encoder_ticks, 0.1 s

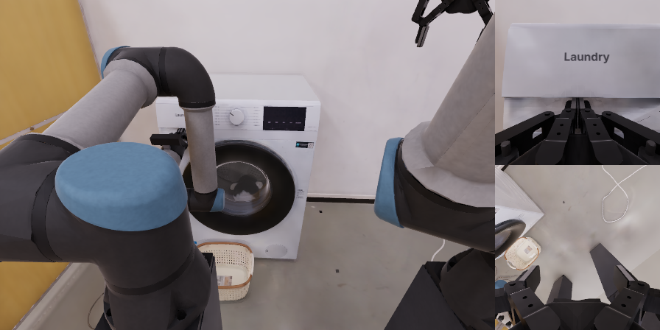R joints -205 -116 115 -90 -90 18, 337 -257 1063, 2 -1 -100, -67 -74 -1, 85. L joints -178 -10 103 -282 -92 0, 620 398 741, 99 0 17, 0 -100 0, 1. Camera -211 109 1114, 85 4 -52, 5 -100 0
-279,727,3356,1021,1021,2253,85,21,1934,3220,-1166,1003,2043,1

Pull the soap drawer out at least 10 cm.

-279,727,3356,1021,1021,2253,85,22,1938,3265,-1221,1000,2043,0
